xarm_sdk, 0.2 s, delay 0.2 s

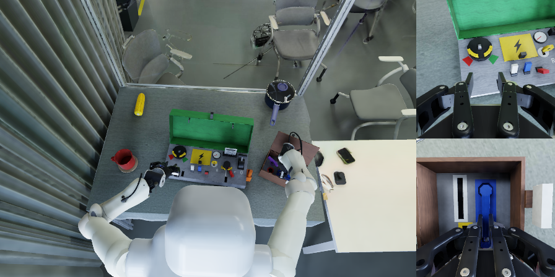R 435 -403 56, -13 -26 -96, -91 42 1, 12. L 407 168 185, 60 -16 -78, -25 -97 0, 41. Camera -22 -19 1273, 47 2 -88, 5 -100 1
right.set_servo_cartesian([435.1, -403.3, 56.2, 179.3, -16.9, -114.3])
right.set_gripper_position(115)
left.set_servo_cartesian([406.7, 167.5, 185.5, 179.8, -38.4, -14.5])
left.set_gripper_position(390)

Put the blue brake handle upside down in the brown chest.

right.set_servo_cartesian([434.1, -403.5, 54.3, 179.2, -17.0, -114.3])
right.set_gripper_position(231)
left.set_servo_cartesian([406.7, 167.6, 185.5, 179.6, -38.3, -14.4])
left.set_gripper_position(392)
